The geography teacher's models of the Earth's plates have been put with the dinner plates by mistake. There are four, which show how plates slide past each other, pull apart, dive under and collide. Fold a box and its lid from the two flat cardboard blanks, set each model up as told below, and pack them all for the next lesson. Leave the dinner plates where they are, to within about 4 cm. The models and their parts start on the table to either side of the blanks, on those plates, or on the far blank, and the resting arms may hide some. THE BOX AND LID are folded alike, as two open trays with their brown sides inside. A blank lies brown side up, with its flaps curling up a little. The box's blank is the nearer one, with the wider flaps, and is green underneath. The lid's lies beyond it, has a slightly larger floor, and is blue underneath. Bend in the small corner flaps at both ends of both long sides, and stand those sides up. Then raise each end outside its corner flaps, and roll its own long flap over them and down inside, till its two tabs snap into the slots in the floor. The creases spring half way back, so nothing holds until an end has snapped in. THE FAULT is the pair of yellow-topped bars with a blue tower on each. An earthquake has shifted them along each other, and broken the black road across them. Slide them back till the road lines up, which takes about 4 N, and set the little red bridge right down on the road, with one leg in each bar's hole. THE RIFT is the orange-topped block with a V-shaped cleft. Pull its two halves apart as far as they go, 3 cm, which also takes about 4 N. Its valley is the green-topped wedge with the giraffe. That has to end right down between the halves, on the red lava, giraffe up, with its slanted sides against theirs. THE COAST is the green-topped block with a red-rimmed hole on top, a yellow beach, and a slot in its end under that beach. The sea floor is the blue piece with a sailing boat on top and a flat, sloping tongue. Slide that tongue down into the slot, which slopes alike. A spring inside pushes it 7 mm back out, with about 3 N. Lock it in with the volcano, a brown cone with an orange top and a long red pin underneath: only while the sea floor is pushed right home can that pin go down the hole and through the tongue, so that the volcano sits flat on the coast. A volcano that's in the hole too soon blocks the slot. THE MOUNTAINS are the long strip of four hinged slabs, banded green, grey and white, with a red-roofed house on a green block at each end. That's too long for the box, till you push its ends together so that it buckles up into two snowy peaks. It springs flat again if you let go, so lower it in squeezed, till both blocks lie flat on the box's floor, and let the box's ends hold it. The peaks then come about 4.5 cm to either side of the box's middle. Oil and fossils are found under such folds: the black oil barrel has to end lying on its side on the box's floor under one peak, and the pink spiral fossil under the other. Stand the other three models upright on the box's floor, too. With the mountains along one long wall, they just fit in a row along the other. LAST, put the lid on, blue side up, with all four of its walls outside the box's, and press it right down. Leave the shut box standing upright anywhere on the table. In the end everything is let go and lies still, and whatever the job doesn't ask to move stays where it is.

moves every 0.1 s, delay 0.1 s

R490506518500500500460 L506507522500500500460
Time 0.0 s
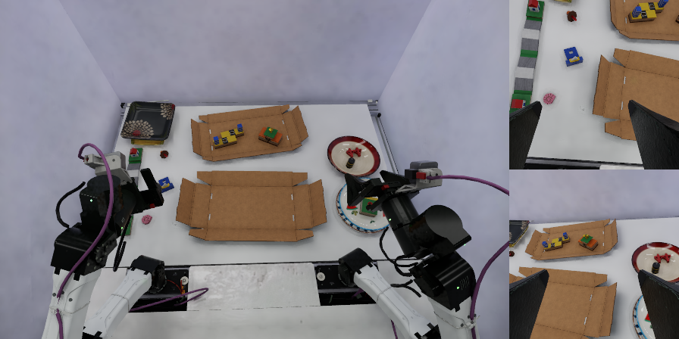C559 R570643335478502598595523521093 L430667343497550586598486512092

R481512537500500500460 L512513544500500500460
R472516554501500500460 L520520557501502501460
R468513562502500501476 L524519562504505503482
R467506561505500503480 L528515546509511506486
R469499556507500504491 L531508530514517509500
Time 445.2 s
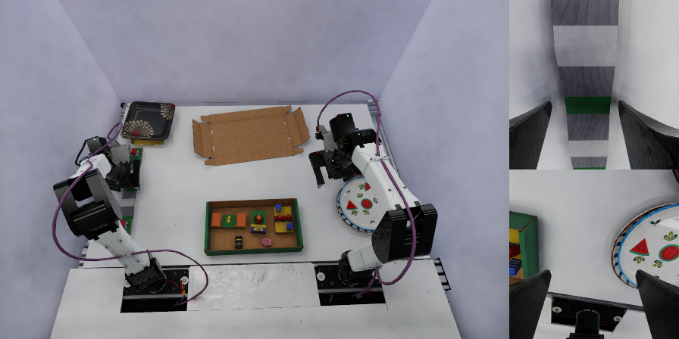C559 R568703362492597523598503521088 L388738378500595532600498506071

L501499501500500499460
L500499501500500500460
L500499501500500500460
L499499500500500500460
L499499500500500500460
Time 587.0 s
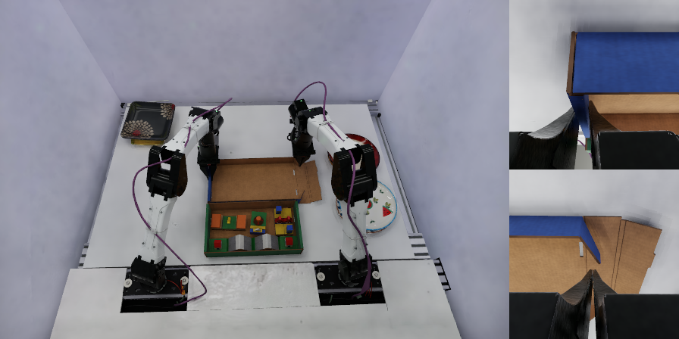C559 R549725395499599515600501501000 L464737386503597476600498503008

R507466511509502502500 L499502501
R507468511509502502500 L499501501
R507469511509502501500
R507469511510502501500 L499502501
R506469511510501501500 L499502501
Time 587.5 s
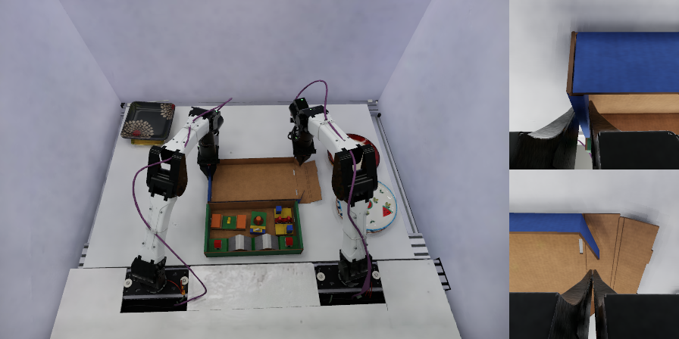C559 R549724395499599514600501501000 L464737386503597476600498503008

R506470512510501501500 L499501501
R506470511510501501500 L499502501
R506471511510502501500 L499502501
R506471511510502501500 L499502501
R506471511509502501500 L499502501
R506471511509501501500 L499502501
R506472511509501501500 L499502501
R506472511509501501500 L499502501
R506472511509502501500 L499502501
R506472511509502501500 L499501501
R506472511509502501500 L499502501
R506472511509501501500 L499502501
R506472511509501501500 L499502501
R506473511509501501500 L499502501
R505476510508501501500 L499502501
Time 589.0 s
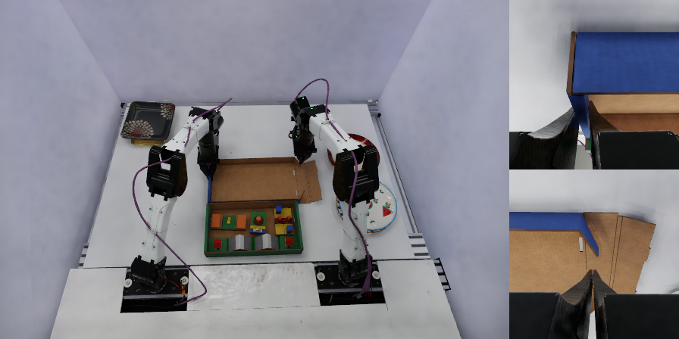C559 R549722395498599517600502501000 L464737386503597476600498503008

R505479509507501500500 L499501501
R505480509507501500500 L499502501
R505480509507501500500 L499502501
R505480509507501500500 L499502501
R512481502507501504540 L494500500
R518481496507501507540 L489499500
R524484488506501510535 L484499500
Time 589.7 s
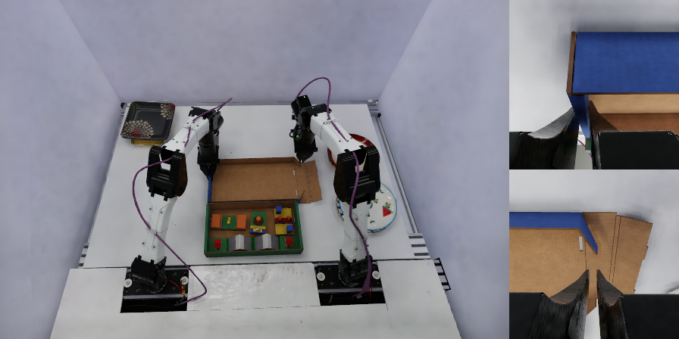C559 R551719395496598519600504500038 L464737386503597476600498503008

R525490483504500511500 L481498499
R520497484503499511500 L477499498
R514501487502498510500 L475499498
R510502490502497509500 L476500500
R504501495503497507500 L481499502503503501492
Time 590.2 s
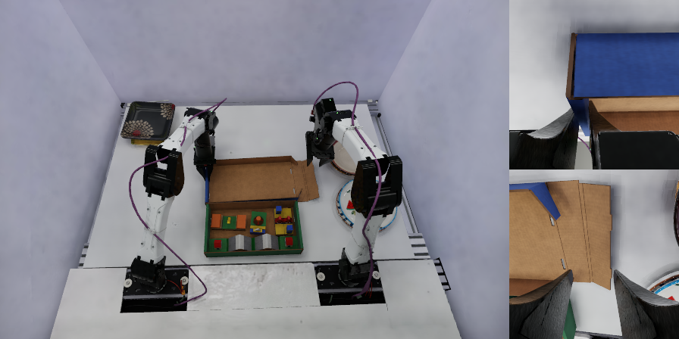C559 R561717388486597520599515496042 L461737384506596473600496507008

R504500495503497506500 L483500503503504502492
R504500496503497505500 L483500503504504502492
R505500495502498505500 L482500503504504503492
R507500495502498504500 L481500503504504503492
R507500494502499504500 L480501504504504503492
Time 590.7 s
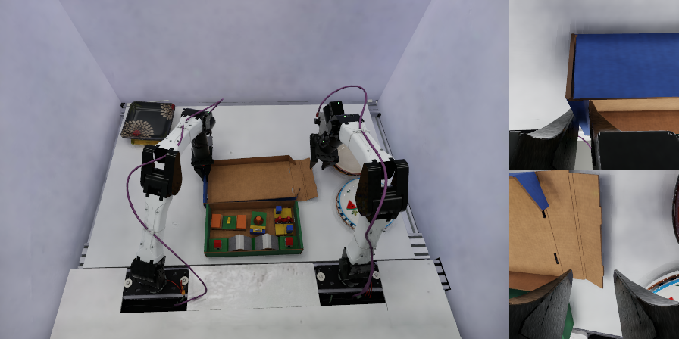C559 R563717386481596520598520497042 L459737384507596473600495507008

R506500493502498504500 L480501504504504503492
R504500495502498504500 L481501503504504503492
R502500498503498503500 L482501504504504504492
R500501499502498503500 L483501504504504504492
R500502499502499502500 L485501505504504504492
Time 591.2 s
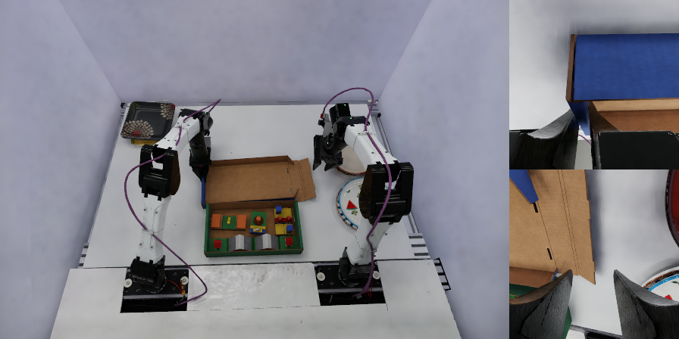C559 R564717384478595521597523498042 L458737384507596472600494507008

L485501505504504504492
L485501505504504504492
L485501505504504504492
L485501505504504504492
L485501505504504504492
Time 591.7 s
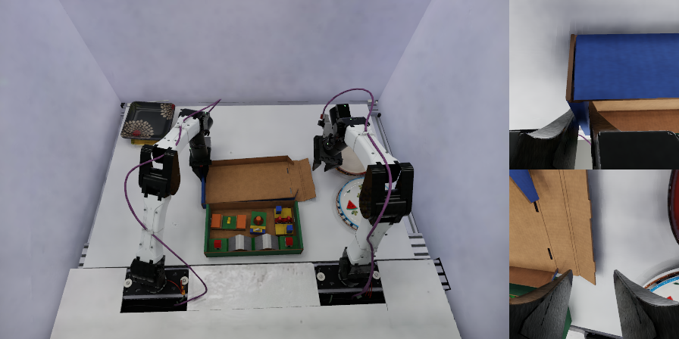C559 R564717383477595521597524498042 L458737384507596472600494507008

L485501505504504504492
L485501505504504504492
L485501505504504504492
L485501505504504504492
L485501505504504504492
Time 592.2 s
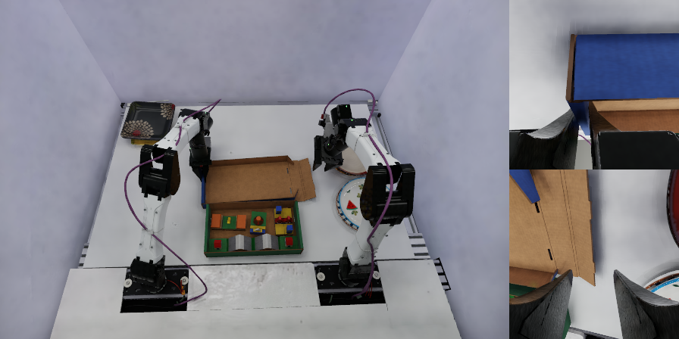C559 R564717384476595522597524499042 L458737384507596472600494507008

L485501505504504504492
R505509503500498500500 L492500502502503504492
R510517506500496499500 L500500500501501503492
R511526507500496499500 L500500501501501503492
R509533507499496498500 L499500502502501503492
R504532505498497498500 L497500503502501503492
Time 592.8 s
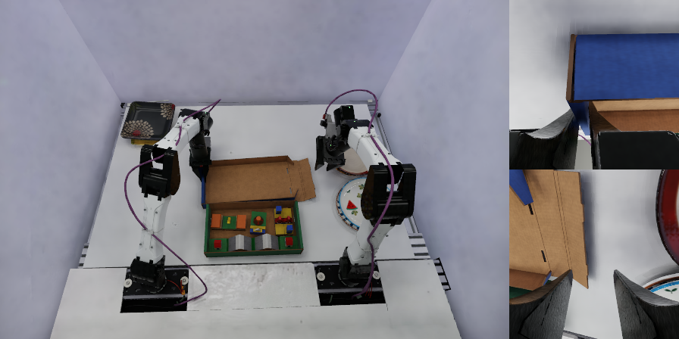C559 R568720385476594525597524502042 L458737384507596472600495507008

R501533503497498498500 L497500502502501503492
R500530503497499497500 L497500503502501502492
R500529503498500497500 L497500503502501502492
R501527503497500497500 L497500502502501502492
R501526501497500497500 L497500503502501502492
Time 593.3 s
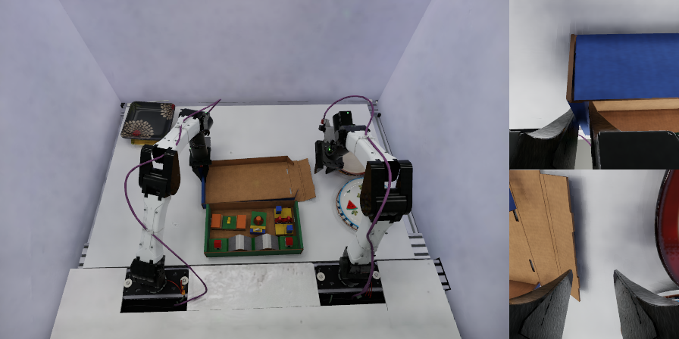C559 R568726386476594524597523503042 L458737384507596472600495507008

R501524501497500497500 L497500503502501502492
R501523500497500496500 L497500502502501502492
R500524500497500496500 L497500503502501502492
R500524500497500496500 L497500503502501502492
R499524499496500496500 L497500503502501502492
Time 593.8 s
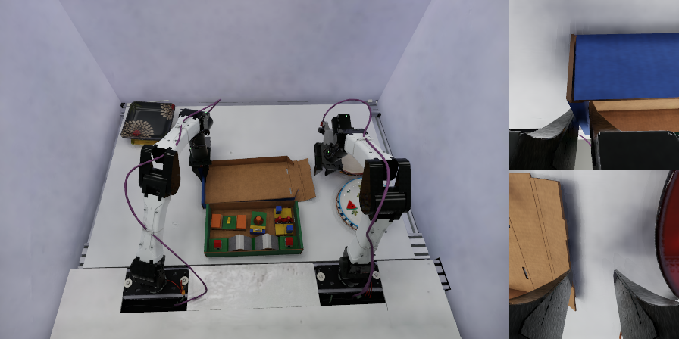C559 R568730386477594525597523503042 L458737384507596472600495507008

R499520499496500497500 L497500503502501502492
R499517499496500497500 L497500502502501502492
R499515498496500497500 L497500503502501502492
R499515498496500497500 L497500503502501502492
R499515497496500498500 L497500502502502502492
